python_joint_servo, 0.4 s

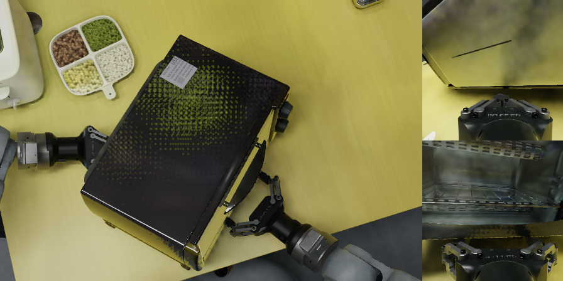R joints -71 37 -30 112 22 6 6, 296 6 39, 56 75 -34, 80 -60 1, 102. L joints 73 -44 -19 -75 -22 -34 71, 372 198 29, 16 -93 -32, -96 -7 -27, 0. Camera 148 35 1146, 21 1 -98, 6 -100 0
right.servo_j([-1.239, 0.650, -0.529, 1.956, 0.392, 0.108, 0.113])
right.gripper.move(0.102)
left.servo_j([1.265, -0.762, -0.325, -1.311, -0.390, -0.596, 1.243])
left.gripper.move(0.000)

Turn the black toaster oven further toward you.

right.servo_j([-1.278, 0.679, -0.543, 1.979, 0.345, 0.126, 0.177])
right.gripper.move(0.101)
left.servo_j([1.203, -0.767, -0.277, -1.253, -0.430, -0.633, 1.281])
